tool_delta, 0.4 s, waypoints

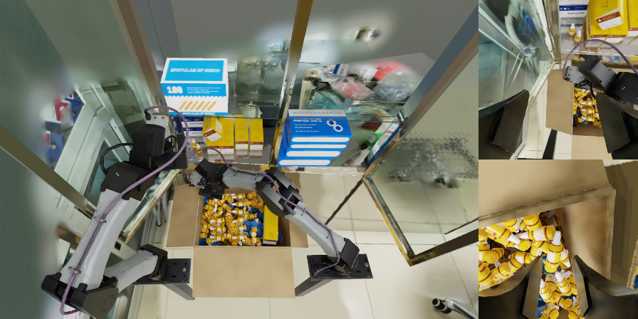R -96 1052 523, -30 92 24, 18 -19 96, 40. L -217 650 448, -2 56 83, 100 2 1, 87. Camera 958, 0 83 55, 100 0 0

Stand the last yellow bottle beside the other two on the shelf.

R461491538504488496501 L500500500
